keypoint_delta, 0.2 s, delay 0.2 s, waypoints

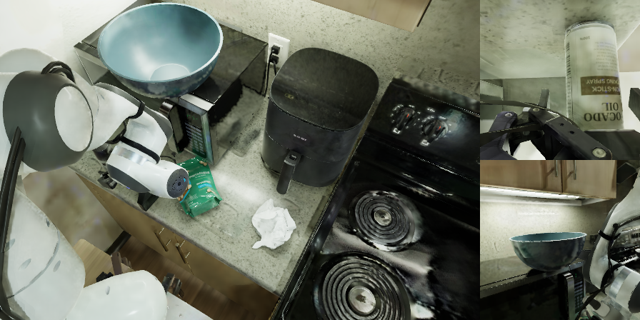R -384 830 525, -72 50 48, -56 -1 -83, 82. Camera 900, 0 84 54, 100 0 0

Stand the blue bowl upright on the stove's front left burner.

R537425462519515502512523496
